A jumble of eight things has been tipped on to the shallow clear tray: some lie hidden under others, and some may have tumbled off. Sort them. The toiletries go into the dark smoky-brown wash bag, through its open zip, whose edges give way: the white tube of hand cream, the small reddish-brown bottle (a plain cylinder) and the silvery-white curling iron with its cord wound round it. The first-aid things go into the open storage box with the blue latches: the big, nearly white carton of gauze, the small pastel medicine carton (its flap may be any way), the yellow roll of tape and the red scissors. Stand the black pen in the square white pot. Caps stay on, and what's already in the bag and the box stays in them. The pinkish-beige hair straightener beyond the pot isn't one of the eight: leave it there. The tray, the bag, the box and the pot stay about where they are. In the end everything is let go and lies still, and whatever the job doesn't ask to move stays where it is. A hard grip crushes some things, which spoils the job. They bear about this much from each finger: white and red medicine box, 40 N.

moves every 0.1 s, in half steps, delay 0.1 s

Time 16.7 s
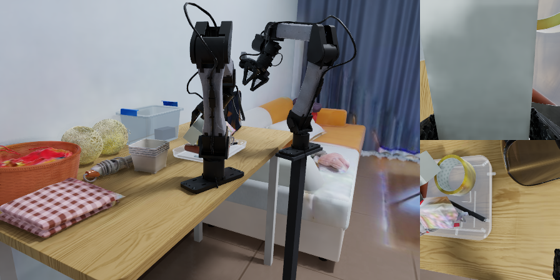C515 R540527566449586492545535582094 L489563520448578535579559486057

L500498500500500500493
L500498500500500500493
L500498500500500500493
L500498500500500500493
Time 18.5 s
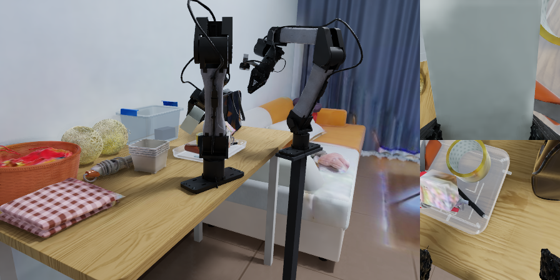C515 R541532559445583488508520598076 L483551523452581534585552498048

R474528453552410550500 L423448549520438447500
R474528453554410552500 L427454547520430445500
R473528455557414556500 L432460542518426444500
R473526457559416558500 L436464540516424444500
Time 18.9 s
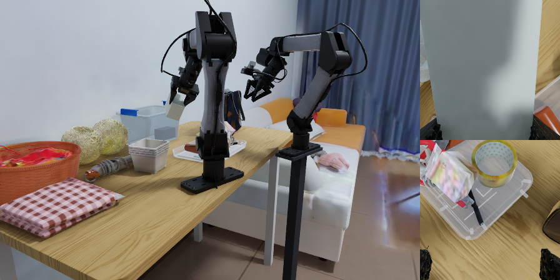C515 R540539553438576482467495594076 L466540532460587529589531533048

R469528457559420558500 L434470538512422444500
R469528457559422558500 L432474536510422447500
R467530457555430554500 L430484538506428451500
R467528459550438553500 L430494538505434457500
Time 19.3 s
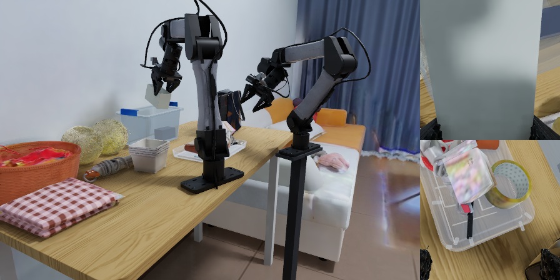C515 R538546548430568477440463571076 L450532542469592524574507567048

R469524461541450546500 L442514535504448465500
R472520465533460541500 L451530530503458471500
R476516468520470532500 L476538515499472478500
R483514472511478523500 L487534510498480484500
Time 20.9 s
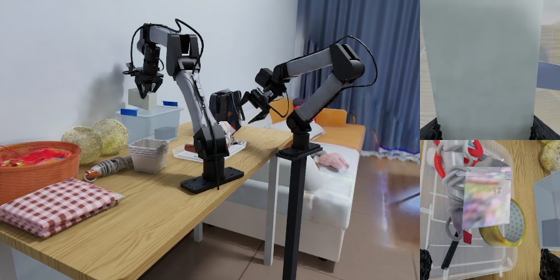C515 R532552540423556469436433538076 L436536550480596520548492587048

hold
R483506506502506502500 L502514500
R465508512504510504500 L502528502498500500500
R444520504505512506500 L504560500491502495500
R430528506504514504500 L501566506493502495500
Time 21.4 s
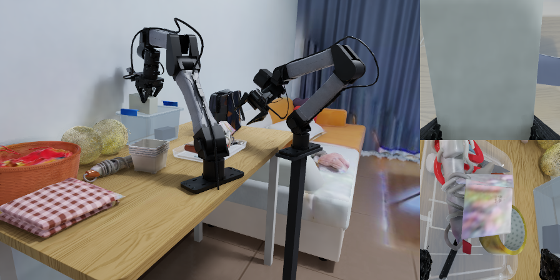C515 R530554538423554466436433537076 L438542549483597515548495587048

R432532504504514502500 L495576513493502495500
R435530509506516501500 L492590517491502495500
R443528515506516501500 L488600521496500496500
R451526516506516501500 L488608521
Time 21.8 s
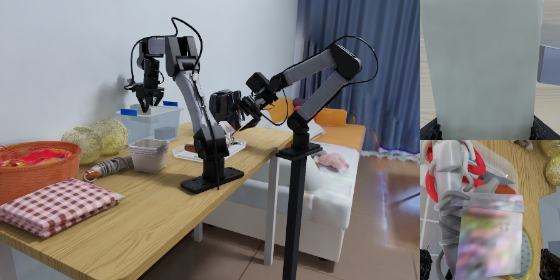C515 R523560532424554463435433536076 L438552548487599509548498588048

R462518518506516501500 L490598515
R470514518506514501500 L490584517504500504500
R478510521506512499500 L490566515504500504500
R486508522506512499500 L489550513504500504500
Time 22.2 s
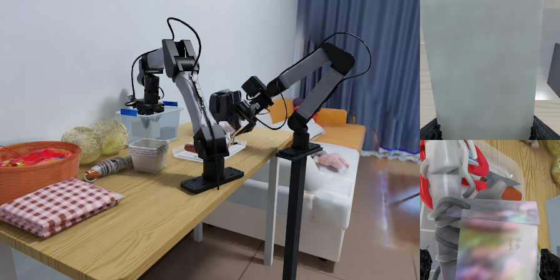C515 R519563531425555464434434537076 L439567548490599505548500588048

R488506521506512499500 L493540511
R490504521506510499500 L496540504500500502500
R490506519506510499500 L498532502
R492506519506510497500 L496522504
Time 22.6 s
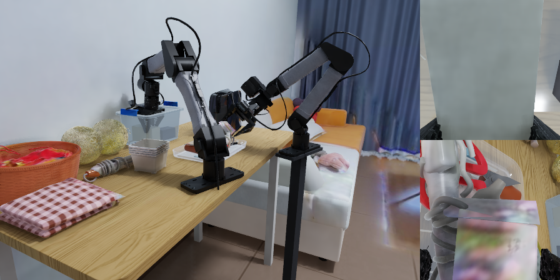C515 R518564531424555464435434537076 L439572548490599506548500588048

R492504517506510499500 L496518504
R495502513504506500500 L496520502
R497502506 L498516500
L498512500
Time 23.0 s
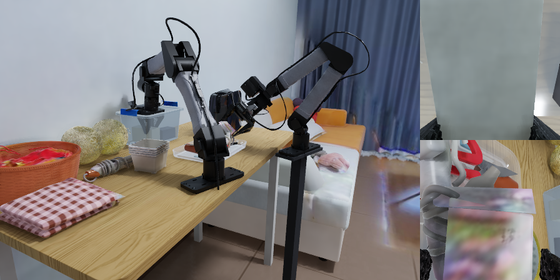C515 R517564533423556469436433538076 L438573549489599506548499588048

L498506500
hold
hold
hold
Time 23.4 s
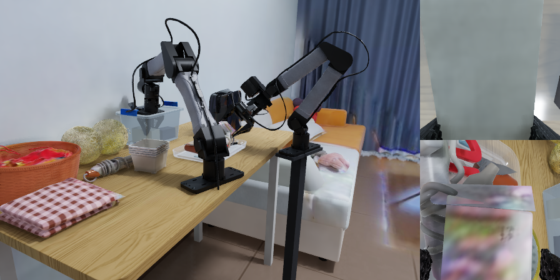C515 R517564534423556469436433538076 L438574549489599507548499588048

hold
R500500500500500500495
R500500500500500500495
R500498500500500500494
R500498500500500500494
R500500500500500500494
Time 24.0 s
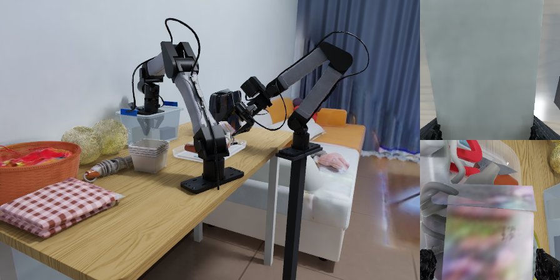C515 R517564534423556469436433538069 L438574549489599507548499588048

R500500500500500500494
R500498500500500500494
R500498500500500500494
R500500500500500500494
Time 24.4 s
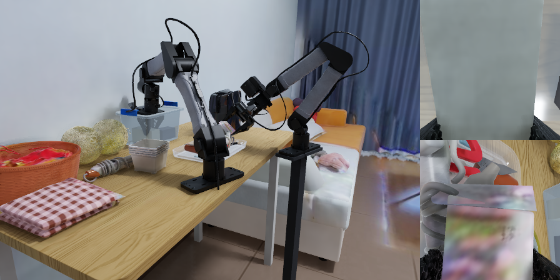C515 R517564534423556469436433538060 L438574549489599507548499588048

R500498500500500500494
R500500500500500500494
R500500500500500500494
R500500500500500500494
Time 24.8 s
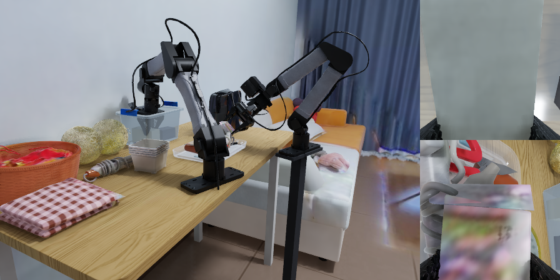C515 R517564534423556469436433538050 L438574549489599507548499588048

R502500500500500500494
R502500500500500498494
R502500500500500498494
R502500500498500498494
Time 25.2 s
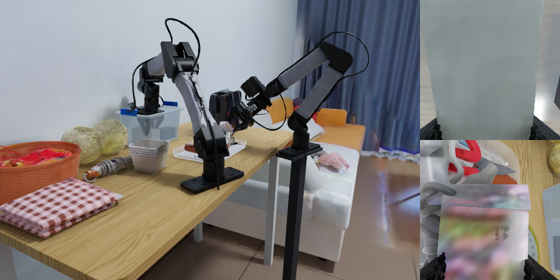C515 R517564534423556469436433538044 L438574549489599507548499588048

R502502498498500498494
R504502498498500498494
R504504498498500496495
R504504498498500496495
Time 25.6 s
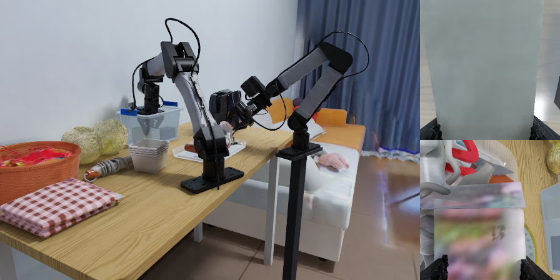C515 R517564534422555470437432538041 L438574549489599507548499588048

R504504498498500496507
R504502498
hold
hold
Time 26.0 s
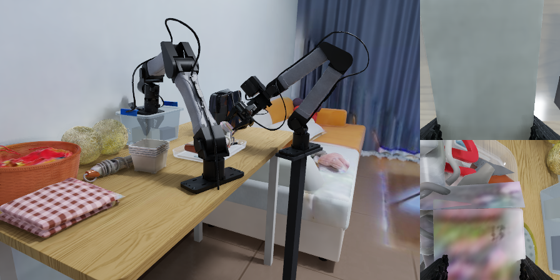C515 R517564534422555470437432538041 L438574549489599507548499588048

hold
hold
hold
hold
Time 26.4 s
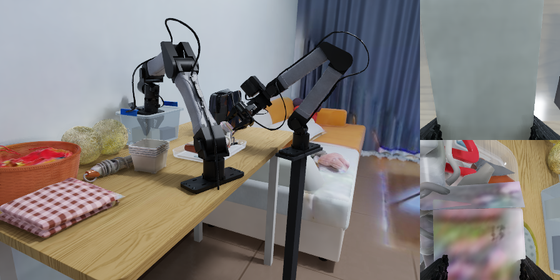C515 R517564534423556469436433539041 L438574549489599507548499588048

hold
hold
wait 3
L500500500500500500514
L500500500500500500509
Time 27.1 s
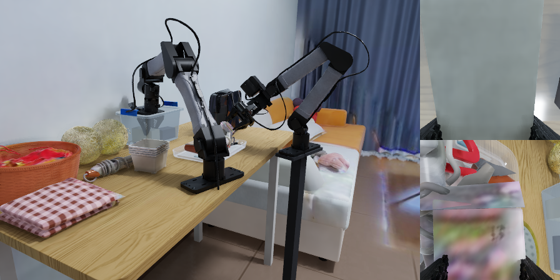C515 R517564534423556469436433539041 L438574549489599506548500588052

hold
hold
hold
hold
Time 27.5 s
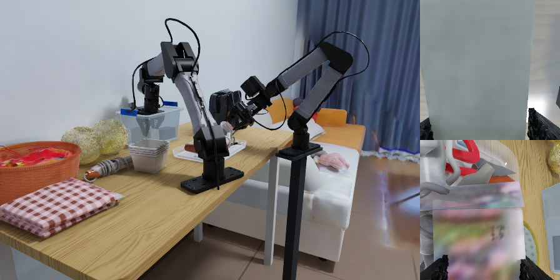C515 R517564534423556469436433539041 L438574549489599506548500588058

hold
L504498498
L506498495500500498500
L511482489496500496500
L512462484495500494500
L514420484495500494500
L517382486
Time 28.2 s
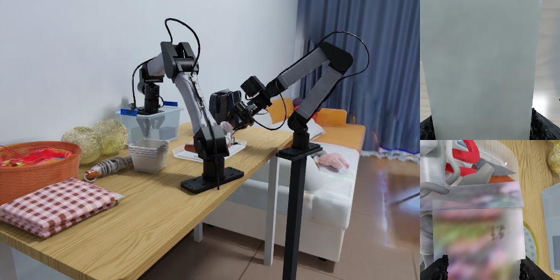C515 R517564534423556469436433539041 L438574548490599504548501588058

R502504500 L515360490502502500500
R504506498500498498500 L520360486504502502500
R508494497497500494500 L525380475504502500500
R510482497497500492500 L525390473506504499500
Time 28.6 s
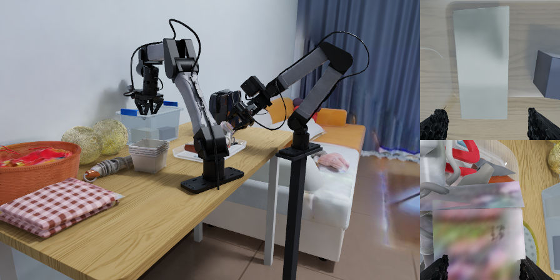C515 R517564534423556469436433539041 L437555550487599509548499588058

R500460502495506493500 L540392447512508501500
R487440512495512494500 L552384424520514502500
R445420526489532491500 L574378387529520503500
R406404541485548490500 L576370377539522506500
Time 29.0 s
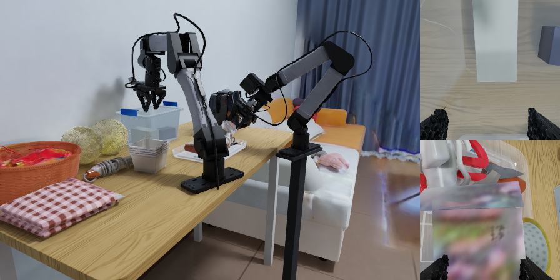C515 R519561533428561468431443544041 L443546541489599508550499586058

R369410551478566482500 L580388368545524507500
R352424561471582477500 L582408370545526507500
R348438564467592478500 L586434371541530505500
R350442563468598482500 L586444373541532505500
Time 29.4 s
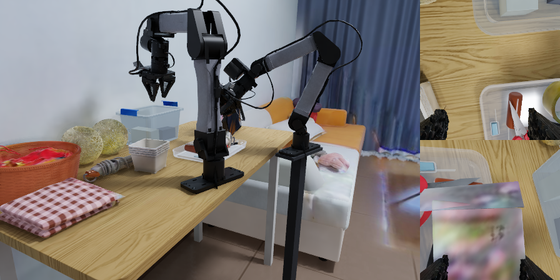C515 R502550536431569477437460567040 L455533515489597522556488582057

R354448563468600488500 L581456384537530508500
R356450561469602491500 L582464392533528506500
R358456561471604497500 L575476413527524505500
R358460561472606499500 L568488426520522502500
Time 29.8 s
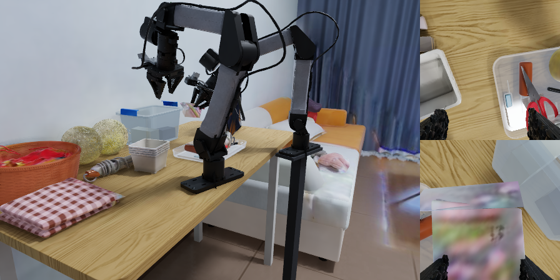C515 R481546541436577493468481593040 L464527493486592537561479576057

R356464559474604505500 L555496453516518500500
R352468559477604509500 L545500471514516500500
R358476557483594512500 L535496492512514501500
R361482552487584514500 L528492501512510501500
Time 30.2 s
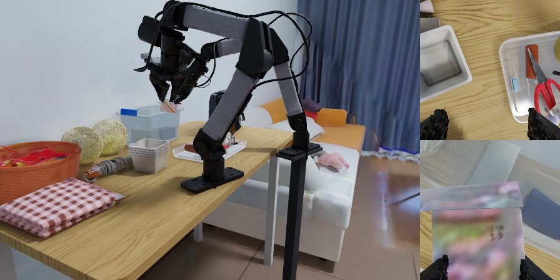C515 R459543547441580510512496599040 L468528484486590540562476574057

R381490548492568515500 L525488507510508503500
R396492542496554515500 L525488507510508501500
R421494533502538516500 L525488505510506501500
R435490528504526518500 L523486505510506503500
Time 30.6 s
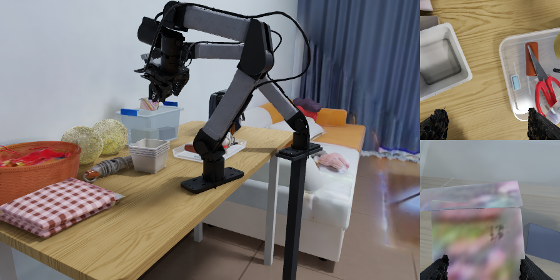C515 R441542551444580521540505591040 L469528484487590541564476573057

R460494521508516513500 L521488506508506501500
R468488518510512515500 L515494504506504501500
R474490515510510513500 L506498503
R472488515510508513500
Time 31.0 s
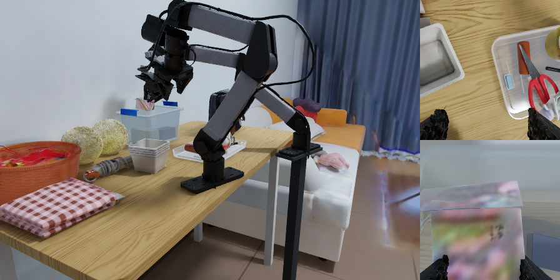C515 R438543552444580523546506589040 L472527484487588545565474571057

R470486516510508515500
R468484516512508515500
R469488514510506515500
R469488510508504515500
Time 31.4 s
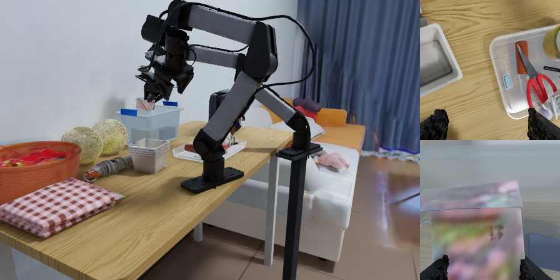C515 R437543553445579525547505588040 L472527484487588545566473570057

R477488507504502514500
R483490506503502510500
R490494503
R494490501
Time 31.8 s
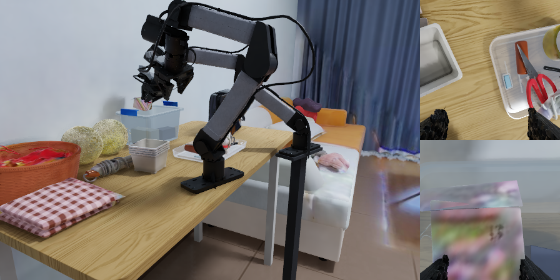C515 R434542554441576529549504587040 L472527484487588545566473570057

R498492500
R500494498
R502496498
R502498498
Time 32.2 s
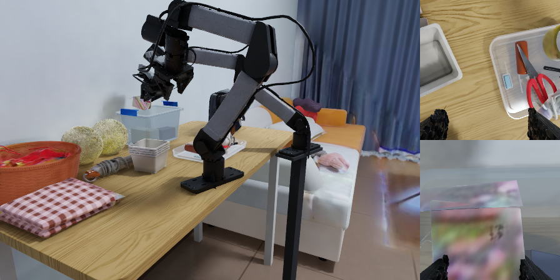C515 R434542554440575529549505587040 L472527484487588545566473570057

R502498498
R502498498
R502498498
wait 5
R489504495499500506500
R477510493500500514500
R487552491498498502500
R501574494497498494500
R504552498497500492500
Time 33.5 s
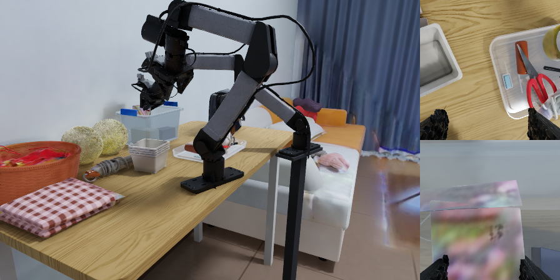C515 R433553553444578528549503587040 L472527484487588545566473570057

R504538500497500488500
R500522500497500490500
R504538500496500486500
R508556499496498482500
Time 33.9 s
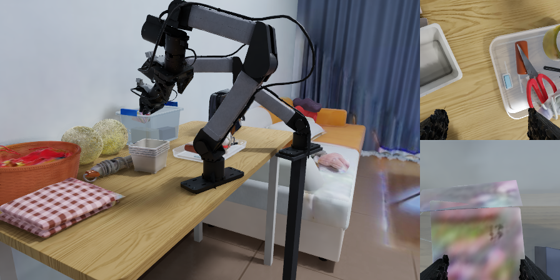C515 R432555553445579528549503587040 L472527484487588545566473570057

R506556499496498482500
R504542500496498486500
R508530499497498488500
R512526499497500488500
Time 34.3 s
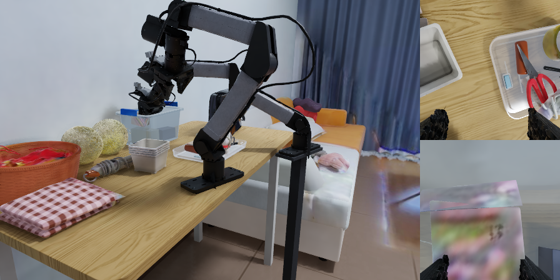C515 R432559553448581528549501587040 L472527484487588545566473570057

R510526501497500490500
R510530501497500490500
R512536501497498488500
R510534501497498490500
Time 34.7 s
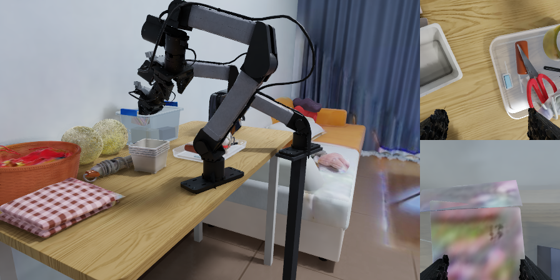C515 R432558553448581528549501587040 L472527484487588545566473570057

R508532499497498492500
R506524501499500494500
hold
R498492502
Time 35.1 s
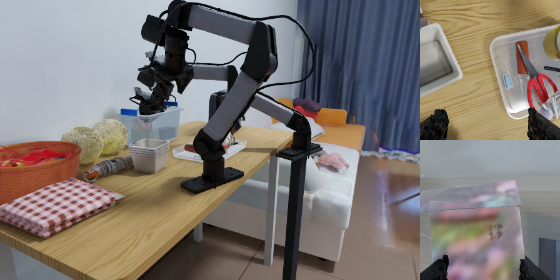C515 R433563553452584527549500587040 L472527484487588545566473570057

R498490502
R498492500
R498492500
R498492500
R498492500
R498492500
R498492500
R498492500
R498492500500500502521 L500500500500500500495
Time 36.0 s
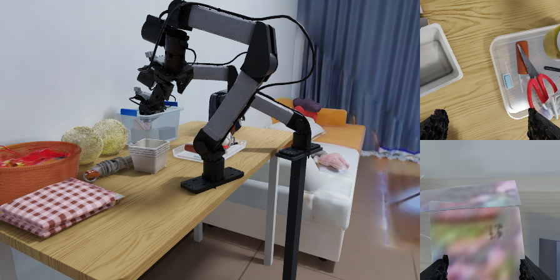C515 R433563553452584527549500587040 L472527484487588545566473570057

R500492500500500502521 L500500500500500500495
R500492500500500502512 L500500500500500500493
R498492500 L500500500500500500493
R496484500 L500500500500500500493
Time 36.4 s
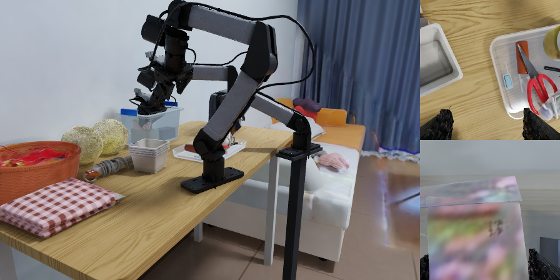C515 R434565553453584527549499587060 L472527484487588545566473570048

R498482500 L500500500500500500493
R498482500 L500500500500500500493
R498484500 L500500500500500500494
R498484500
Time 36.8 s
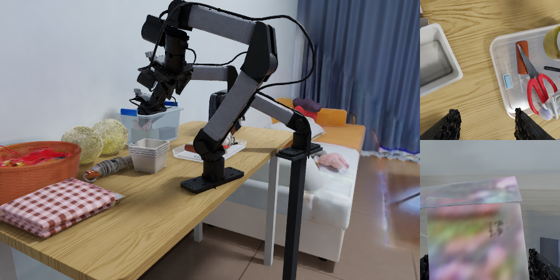C515 R433564553453584527549499587060 L472527484487588545566473570038

R498484500
R500486500
R500490500
R500494500
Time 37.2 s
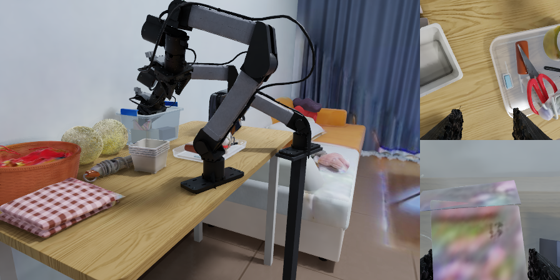C515 R433563553452583527549500587060 L472527484487588545566473570037

R500500500
R500508500
R510498497
R519486492
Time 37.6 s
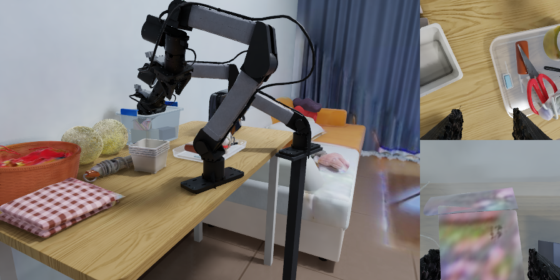C515 R433561553450582527549501587060 L472527484487588545566473570037

R540456481
R551424474
R549400468499500506500
R545398467497498508500
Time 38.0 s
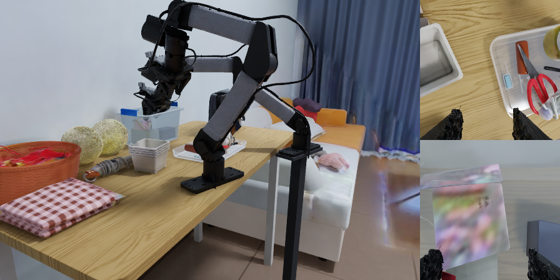C515 R440552551452583527549500587060 L472527484487588545566473570037

R572424476493498505500 L498500498500496500500
R603454488487496495500 L496500498500494500500
R635468501483496492500 L495498511498486500500
R638454508480494500500 L497494527498480502500
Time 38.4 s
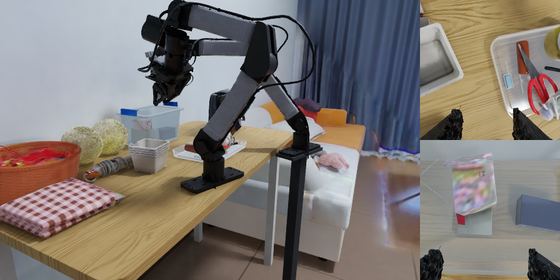C515 R453542547451584523547503588060 L472527484487589545565474571037

R648456525478496502500 L511502563499478508500
R652462529476494501500 L521510592500476514500
R650472525476490499500 L538534618500478516500
R653484517473486495500 L543558628498476516500
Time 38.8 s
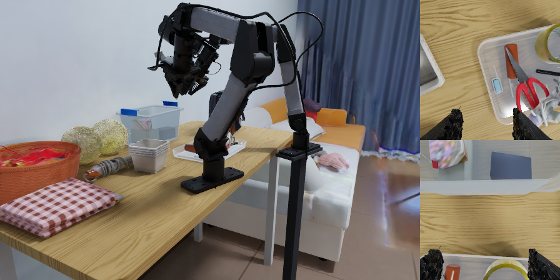C515 R482530553449585514548514587060 L480528498485589542569479569037

R661496514473484491500 L543578634494476515500
R668504509471482489500 L542592640490480515500
R670506507473480489500 L535596627490482515500
R668508505473480489500 L531594613494486515500
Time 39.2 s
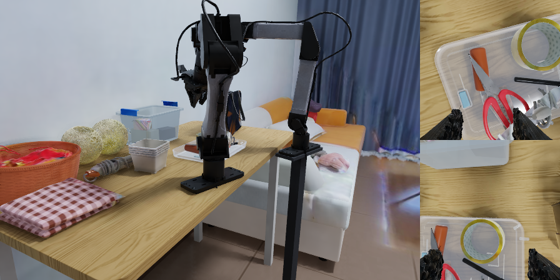C515 R508526560447585505546524585060 L491543519482593532571490570037

R653514503475480489500 L520576584500490514500
R639518500475482491500 L512570567499492512500
R612526493477482491500 L503558540499494510500
R592526492479484492500 L499548522497496508500
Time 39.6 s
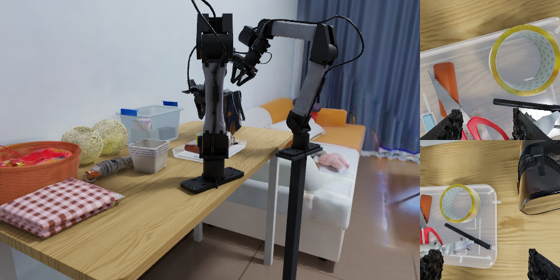C515 R529524566447585502547528584060 L495553530478593529570494571037

R563526485481488494500 L497532506497496506500
R543524485481492496500 L498522498497498506500
R522518479483492496500 L497518494497498506500
R512514481484492498500 L497518490495498507500
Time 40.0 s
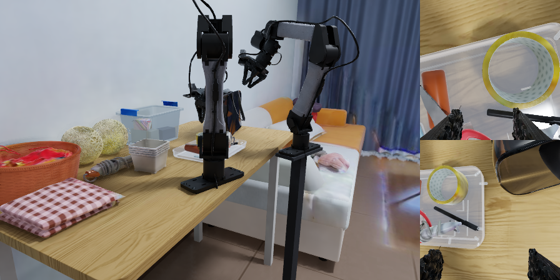C515 R539526569449586499547529583060 L495556532477593529569495572037

R506512479486492498500 L497518490494498505500
R504512481486494498500 L497518490494498505500
R504512479484496498500 L499516490494498505500
R504512481483496496500 L499510494
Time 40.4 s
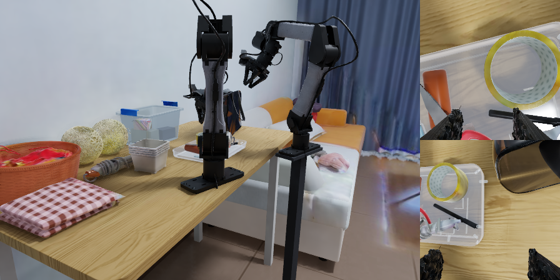C515 R540526568448586498546529584060 L495557532476593528569496572037

R502512484486498498500 L498504498
R501512490490498497500
R500510496492498497500
R498508500
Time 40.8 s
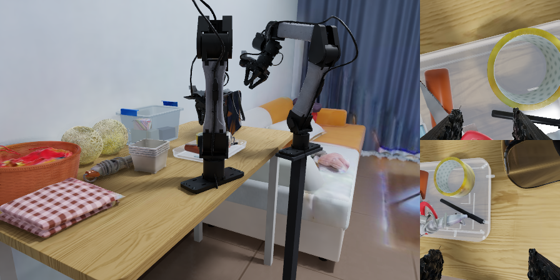C515 R540527566449586493544534583060 L495558531474593527569498572037

R498504502
hold
hold
hold
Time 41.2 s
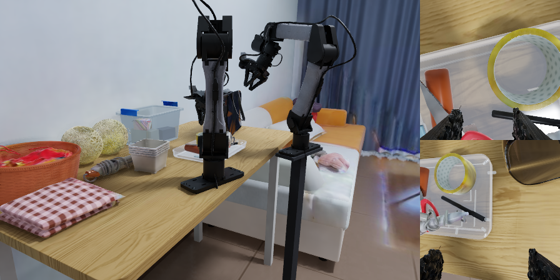C515 R540528566450586491545535583060 L495558531474593527569498572037

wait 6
L499512512504502500500
L495524525508502499500
L489548531506502499500
L482564534506502499500
L479564531
